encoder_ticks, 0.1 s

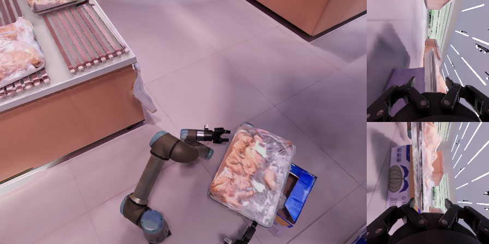R joints 111 -79 147 -240 -89 91, 423 4 281, 92 37 -13, 12 4 99, 88. L joints 115 -37 91 -233 -149 87, 682 515 208, 83 -56 0, 3 5 100, 87. Camera -21 -76 1600, 30 50 -82, 85 -52 -1
3309,1146,3718,-683,1034,3085,88,3356,1622,3080,-607,349,3043,87

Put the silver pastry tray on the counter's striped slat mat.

3437,1322,3661,-863,866,3088,88,3354,1620,3083,-609,351,3043,87
